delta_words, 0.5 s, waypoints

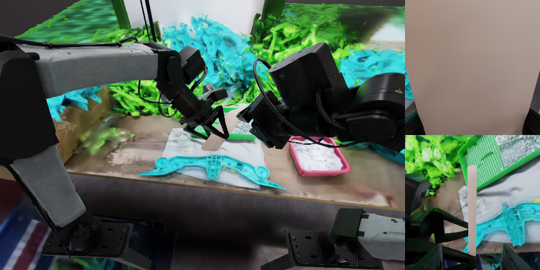R 103 317 306, -39 68 62, 66 68 -33, 48. L 30 381 321, 64 69 -33, 50 -70 -51, 78. Camera 553, -1 76 64, 100 1 0

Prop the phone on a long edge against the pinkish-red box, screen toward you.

R left 24 down 33 away 23 tipaway 0 close 1 L right 0 tipaway 0 close 12
